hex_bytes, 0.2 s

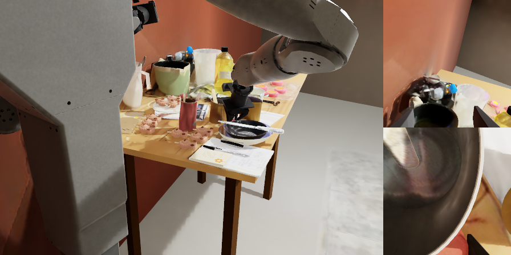R 152 453 1102, -12 93 35, 95 0 30, 28. L -155 84 1235, 16 -8 98, 97 -20 -17, 48. Camera 475, 0 40 92, 100 -1 0

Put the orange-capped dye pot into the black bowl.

8017F67F3807803804C1F800800800800800800749
